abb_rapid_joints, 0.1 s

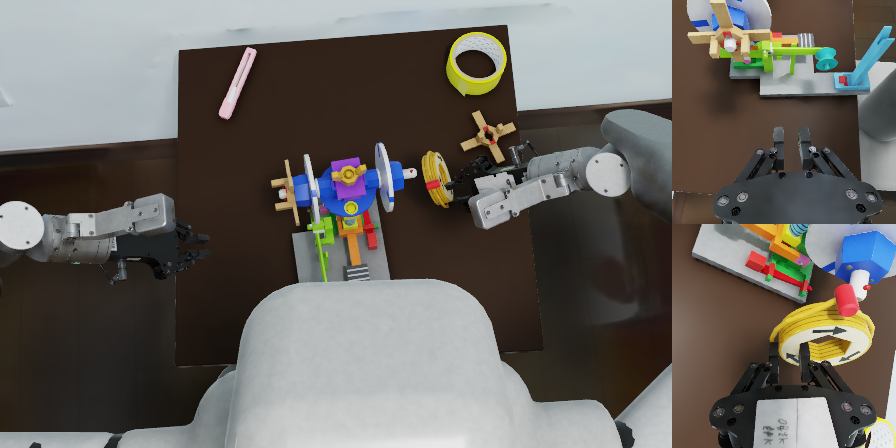R joints 67 51 -117 -72 13 -35 19, 396 -165 125, 9 72 -69, 82 33 46, 17. L joints -13 69 47 -95 -30 -7 -52, 308 201 192, 9 -78 -62, -99 -12 0, 13. Camera 10 23 1291, 28 -1 -96, -3 -100 0
T_ROB_R: MoveAbsJ [66.9,50.6,-116.9,-71.6,13.2,-34.9,18.9], vmax, fine, tool0;
T_ROB_R: g_MoveTo 17.4;
T_ROB_L: MoveAbsJ [-12.8,69.3,46.6,-95.1,-30.2,-7.1,-52.5], vmax, fine, tool0;
T_ROB_L: g_MoveTo 13.2;

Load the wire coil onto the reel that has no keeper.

T_ROB_R: MoveAbsJ [62.9,47.7,-115.5,-62.4,18.5,-47.6,18.4], vmax, fine, tool0;
T_ROB_R: g_MoveTo 3.4;
